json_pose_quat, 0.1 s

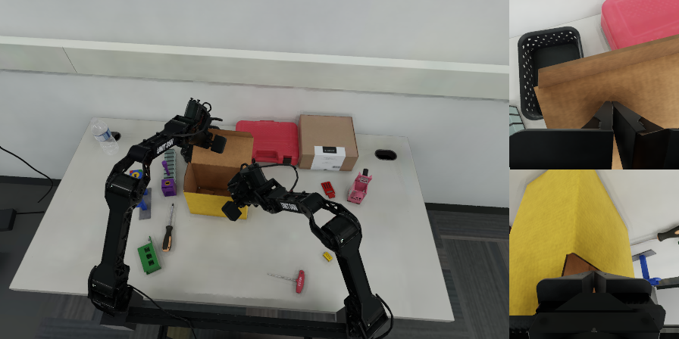R 373 60 187, 36 61 -70, -86 51 0, 0. L 566 185 228, 54 -15 -83, -28 -96 0, 0. Camera -138 -41 1136, 55 3 -84, 9 -100 2
{"right": {"position": [0.373, 0.060, 0.187], "rotation": [0.334, -0.457, 0.802, 0.192], "gripper": 0.000}, "left": {"position": [0.566, 0.185, 0.228], "rotation": [0.040, 0.947, -0.133, 0.291], "gripper": 0.000}}

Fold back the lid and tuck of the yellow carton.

{"right": {"position": [0.372, 0.059, 0.185], "rotation": [0.327, -0.459, 0.804, 0.192]}, "left": {"position": [0.570, 0.185, 0.227], "rotation": [0.039, 0.945, -0.137, 0.293]}}
